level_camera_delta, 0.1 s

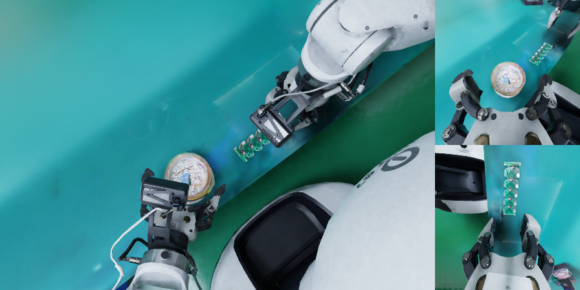R 130 801 251, -21 96 -20, -66 1 75, 56. L -57 787 127, 15 39 91, 99 0 -16, 120. Camera 856, 0 97 23, 100 0 0

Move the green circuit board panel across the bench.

R506471509501500501499 L498471490500500501501
